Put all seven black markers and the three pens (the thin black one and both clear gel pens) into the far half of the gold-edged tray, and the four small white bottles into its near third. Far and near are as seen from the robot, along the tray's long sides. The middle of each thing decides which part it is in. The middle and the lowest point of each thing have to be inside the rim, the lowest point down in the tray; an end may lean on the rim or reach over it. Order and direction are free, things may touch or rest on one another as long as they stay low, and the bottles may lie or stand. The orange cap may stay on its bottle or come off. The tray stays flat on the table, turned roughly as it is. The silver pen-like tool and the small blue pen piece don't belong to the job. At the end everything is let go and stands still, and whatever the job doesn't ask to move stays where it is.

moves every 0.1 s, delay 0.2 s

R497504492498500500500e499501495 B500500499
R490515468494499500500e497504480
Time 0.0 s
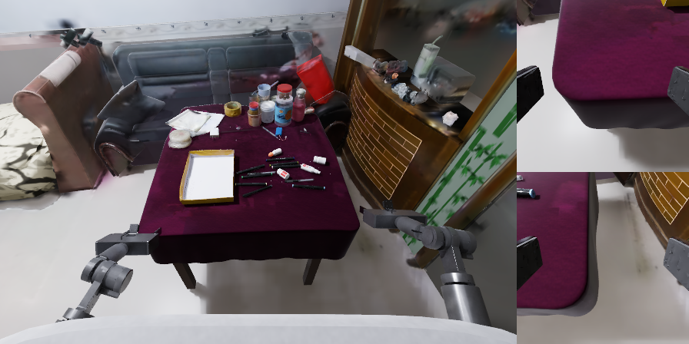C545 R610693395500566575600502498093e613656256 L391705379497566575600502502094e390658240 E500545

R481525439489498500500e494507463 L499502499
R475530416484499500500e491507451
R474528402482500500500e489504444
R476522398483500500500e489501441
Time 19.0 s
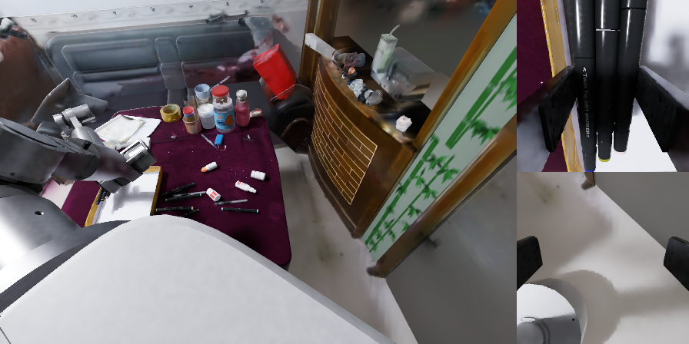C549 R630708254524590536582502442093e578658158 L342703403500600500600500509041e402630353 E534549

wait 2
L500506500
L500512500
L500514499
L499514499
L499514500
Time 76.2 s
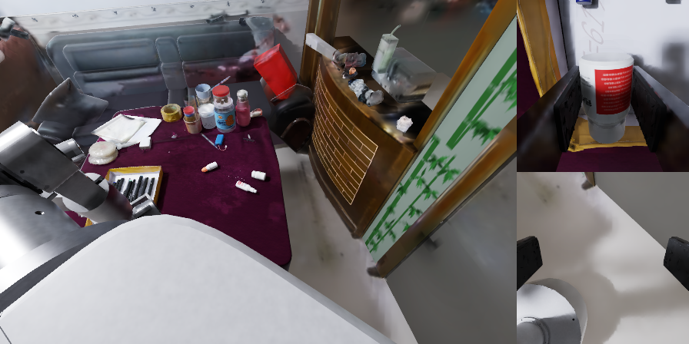C549 R630708254524590536582502442093e578658158 L347712366500600501600500509031e407651321 E534549

L500510500
L500506500
L500502500500500500514
L500500500500500500509
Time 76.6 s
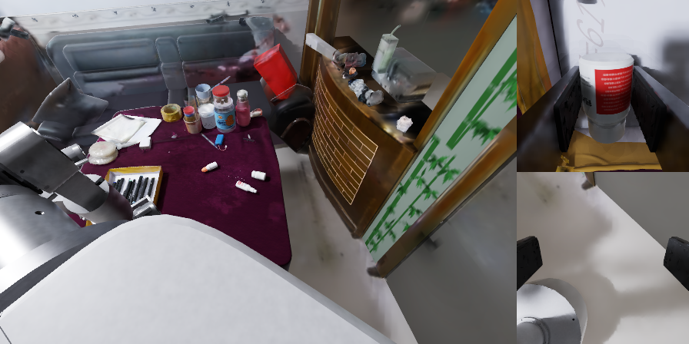C549 R630708254524590536582502442093e578658158 L347715366500600501600500509031e408651320 E534549

L500494500
L500488500
L500487500
L500486500
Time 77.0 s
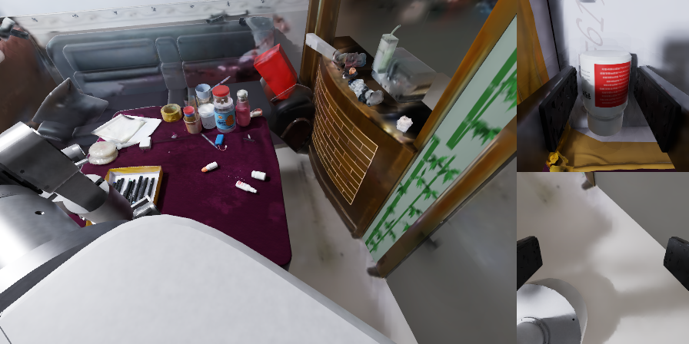C549 R630708254524590536582502442093e578658158 L347713366500600501600500509041e407651321 E534549

L500491500
L500492500
L500488500
L500486500
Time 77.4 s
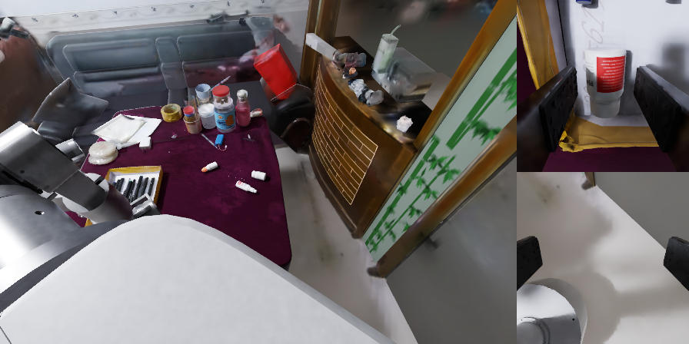C549 R630708254524590536582502442093e578658158 L347709366500600501600500509041e407650322 E534549

L499486500
L499492500
L500498500
hold
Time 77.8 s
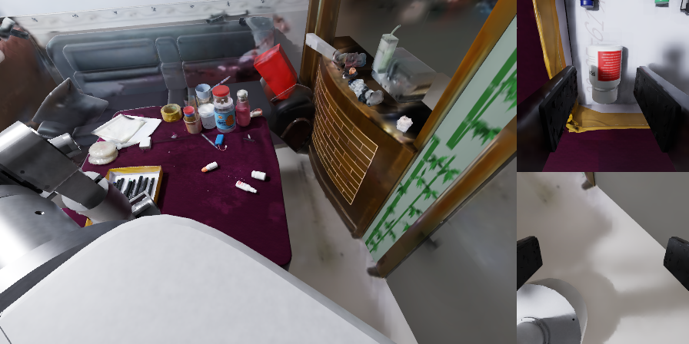C549 R630708254524590536582502442093e578658158 L346703366500600501600500509041e406650323 E534549

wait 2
L501500503e500499502
L506500510500504500500e500499503
L512500520500509500500e501499504
L518500529501513500500e502498506
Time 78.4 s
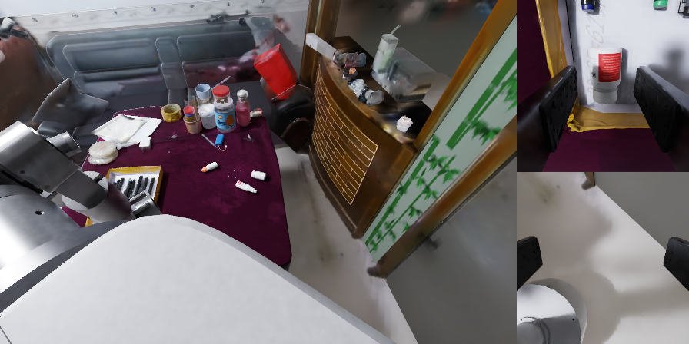C549 R630708254524590536582502442093e578658158 L347703368499600501600501507041e406649324 E534549

L525501536502516499500e503498508
L533501542502519499500e504497510
L540500547502522500500e505496511
L548500549502524500500e506496512
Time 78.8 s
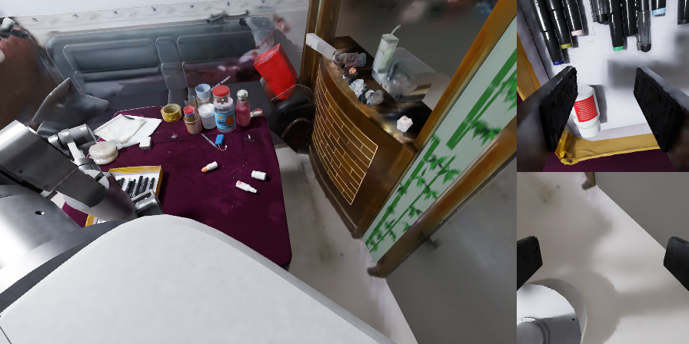C549 R630708254524590536582502442093e578658158 L358703383500600502598500483041e407648327 E534549

L556500549502526499500e506495514
L564499548502528499500e507494515
L570499545502530500500e509493516
L576499540502531500500e510493517
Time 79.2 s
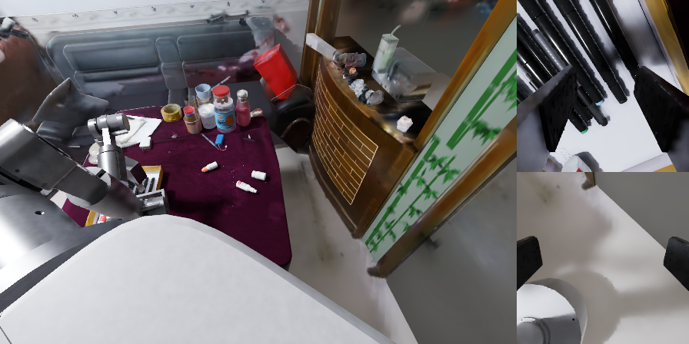C549 R630708254524590536582502442093e578658158 L382703404502600505584501445041e410646333 E534549

L580499533501531500500e511492517
L581500526501531500500e512492517
L582500519501531500500e513492517
L580500510501530500500e513492516
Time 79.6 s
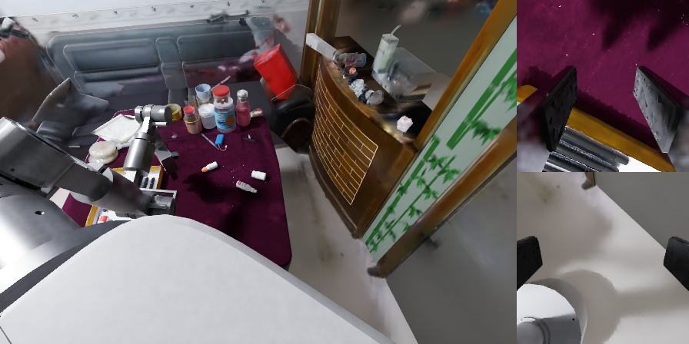C549 R630708254524590536582502442093e578658158 L416703419504600505549502413041e415643340 E534549

L577501503500529501500e513491515
L573503497500528501500e514491515
L567503492500526501500e514492513
L559504488500524502500e514492512
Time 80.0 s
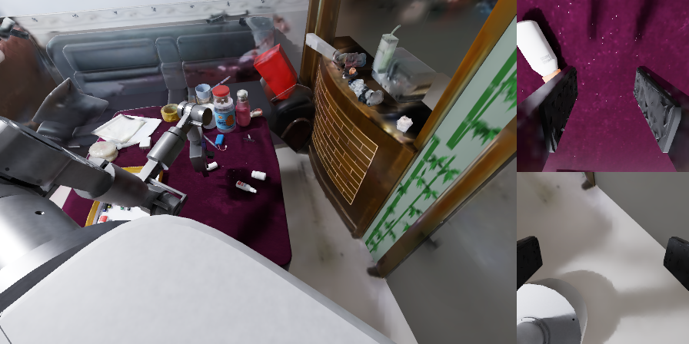C549 R630708254524590536582502442093e578658158 L450703421505600503506503400041e420639347 E534549

L552504486500523502500e513492511
L544505484499520502500e512492510
L537505484499518502500e511493509
L529504486500515502500e509494507
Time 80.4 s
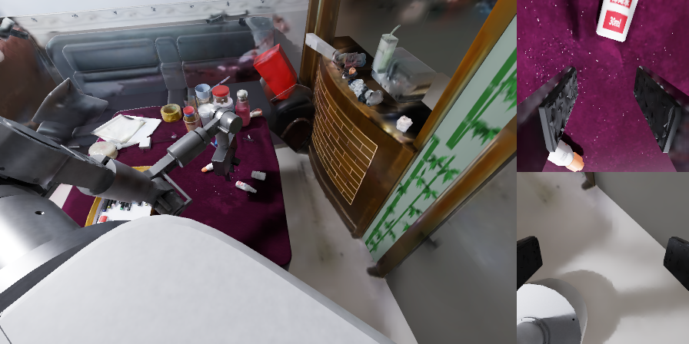C549 R630708254524590536582502442093e578658158 L474706414502600501468501405041e426635352 E534549

L522504488500511502500e507496505
L515503491500508501500e505497504
L508501495500505501500e503498502
L503501498e502499501
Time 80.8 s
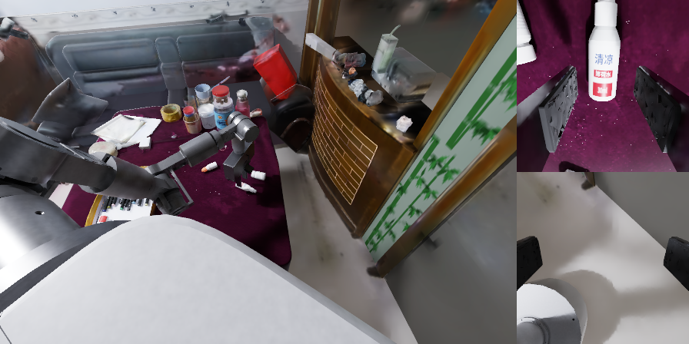C549 R630708254524590536582502442093e578658158 L483707410500600500455500411041e429634354 E534549

hold
hold
hold
hold
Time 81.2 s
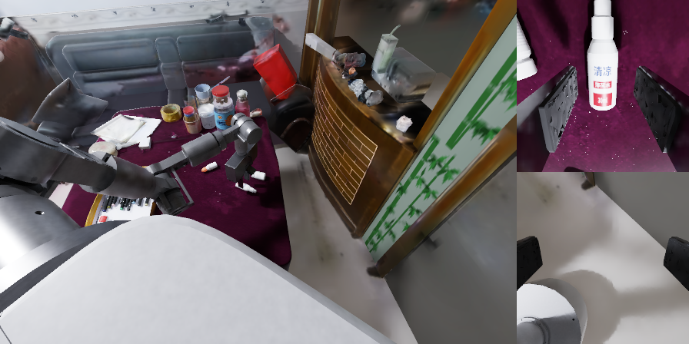C549 R630708254524590536582502442093e578658158 L483707410499600500453500412041e429633354 E534549

L500506501500500500513
L499512501500500500513
L499508500
L500508500
L500512500
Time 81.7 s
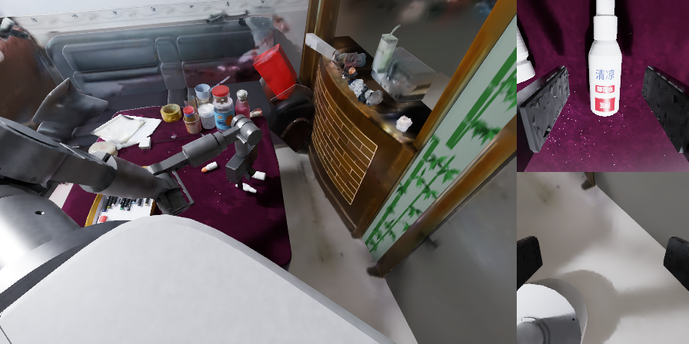C549 R630708254524590536582502442093e578658158 L484710410500600500453500412054e430633354 E534549

L500513500
L500512500
L500507500
L499504500
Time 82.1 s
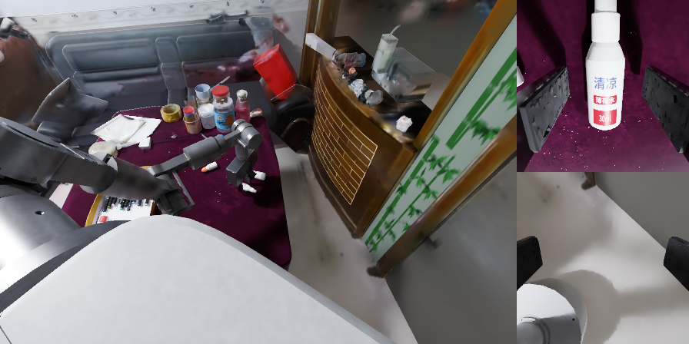C549 R630708254524590536582502442093e578658158 L484715410500600500453500412054e430634354 E534549

L500504500
L500503500500500500462
L500501500500500500462
L500501500500500500482
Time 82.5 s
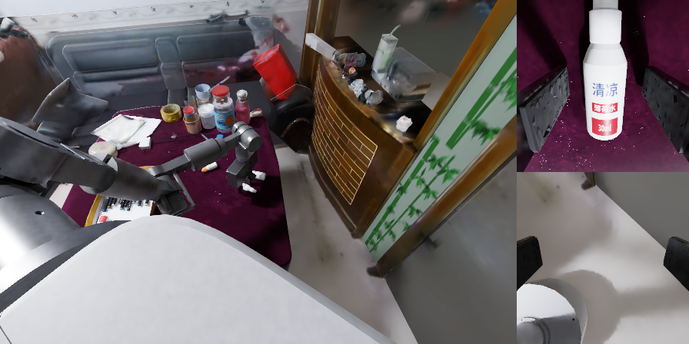C549 R630708254524590536582502442093e578658158 L484717410500600500453500412035e430634353 E534549

L500501500500500500490
L499495501500500500490
L499489503500500500490
L500492502
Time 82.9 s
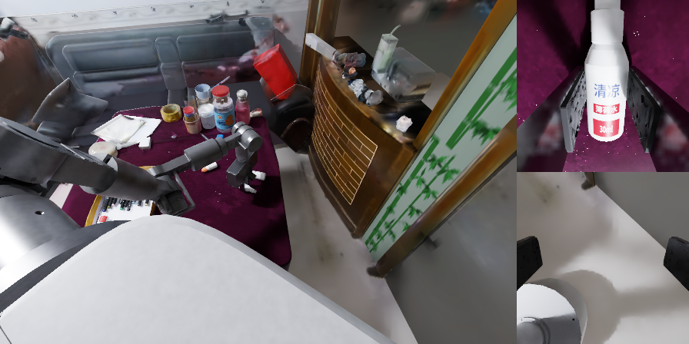C549 R630708254524590536582502442093e578658158 L484716410500600500453500412027e430634353 E534549

L500492500
L500488499
L500487500
L500487501
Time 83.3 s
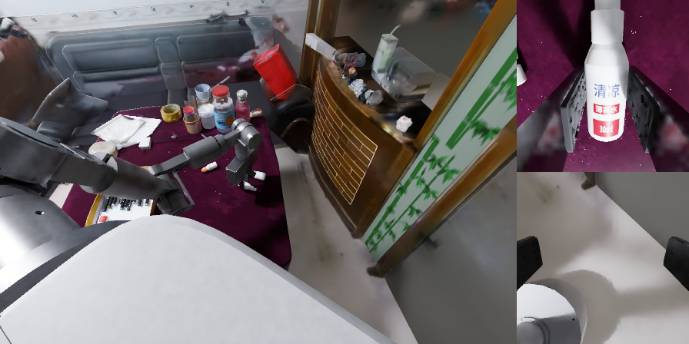C549 R630708254524590536582502442093e578658158 L483712410500600500453500412027e430634354 E534549

L500491500
L500496500
hold
hold
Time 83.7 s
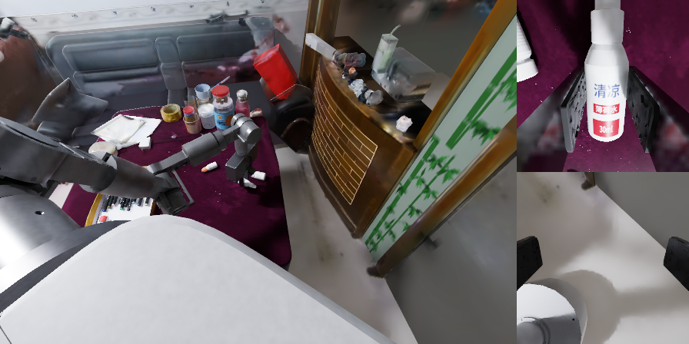C549 R630708254524590536582502442093e578658158 L483708410500600500453500412027e429633355 E534549

hold
L498500501500499500490e499501499
L495498505500497499490e498502498
L491496509501493498490e496503497
L485494512501490498490e495504495
L479492515501487497490e495505494
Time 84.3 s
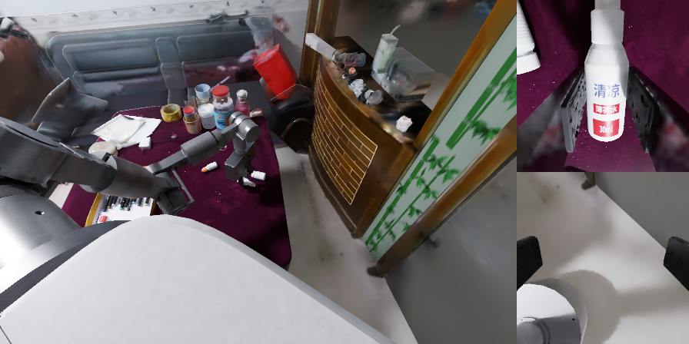C549 R630708254524590536582502442093e578658158 L482707413502600501458502409027e429634354 E534549

L473491518502484497490e493506492
L465491519502482497490e493507491
L457491518502479497490e492508490
L450491516501476497490e492508489
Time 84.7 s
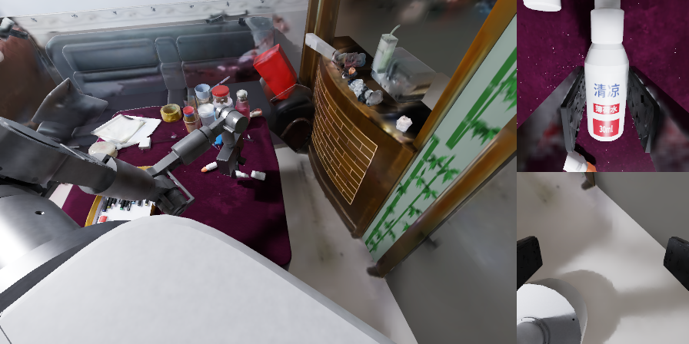C549 R630708254524590536582502442093e578658158 L470703420506600504481505402027e426636351 E534549

L443493513501475497490e493508488
L436494509501473497490e492509486
L430496501500471498490e492509485
L425498494500470498490e493510484
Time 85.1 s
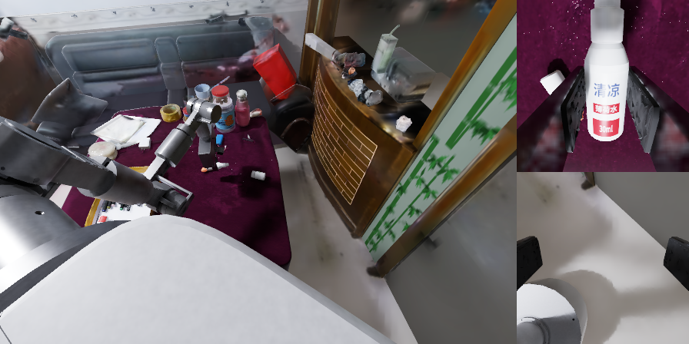C549 R630708254524590536582502442093e578658158 L445699426508599509520507402027e423640346 E534549

L422501486499469498490e494510484
L421503476498469499490e494509484
L423504468498469499490e495509483
L426505461498469499490e496509484
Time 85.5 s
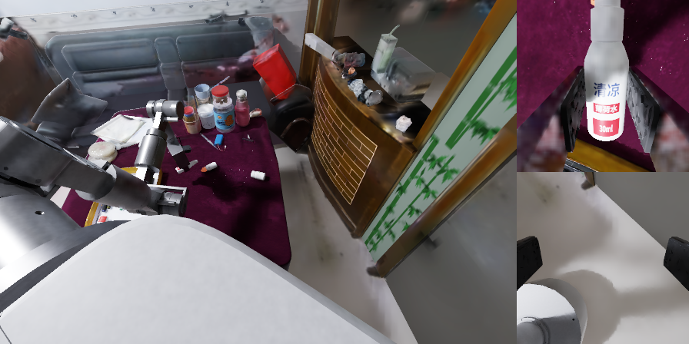C549 R630708254524590536582502442093e578658158 L412699420506599511562505422027e420643339 E534549

L431506454497470500490e497508484
L438506449496471500490e497507485
L445506446496472500490e498506487
L452506445496474500490e499506487
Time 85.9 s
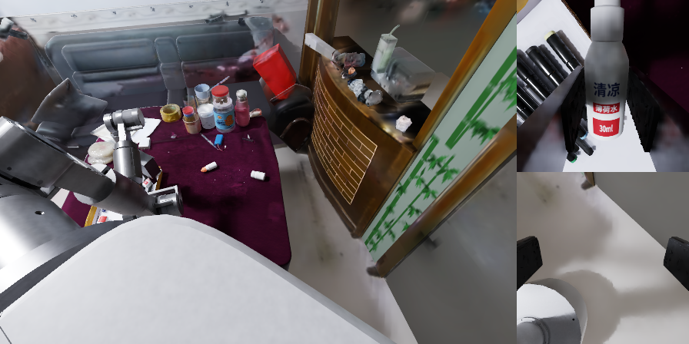C549 R630708254524590536582502442093e578658158 L381701401502600509591502458027e418647333 E534549

L460506447496477500490e499505489
L468505451497479500490e500504490
L476504457497483500490e501504492
L482503465497487500490e500503494
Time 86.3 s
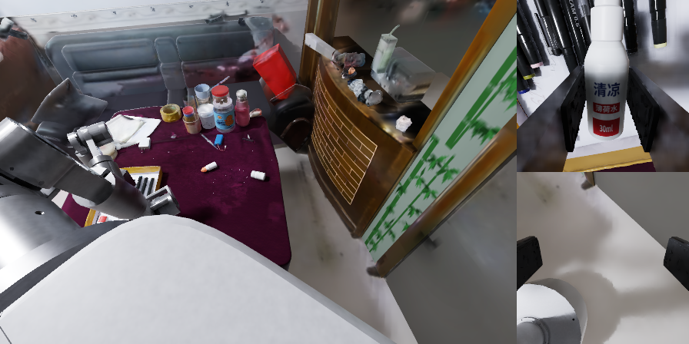C549 R630708254524590536582502442093e578658158 L363703378500600504600500493027e418649328 E534549

L488502475498490500490e500502495
L494501485499494500490e501501497
L498500494e501501499
hold
